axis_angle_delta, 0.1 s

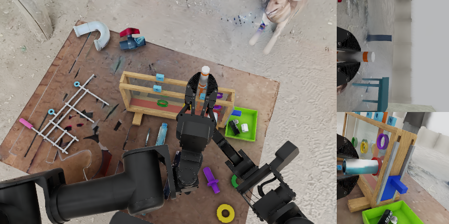R 442 -13 91, 58 74 -34, 9 -47 -88, 28. L 497 53 253, 98 18 0, 18 -98 1, 18. Camera 151 5 845, 37 15 -92, 37 -93 0

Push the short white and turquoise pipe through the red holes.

right position: 0.7 0.0 0.0; rotation: -0.20 -0.20 -0.96 0.3; gripper: 0.0
left position: 0.0 0.0 0.0; gripper: 0.0
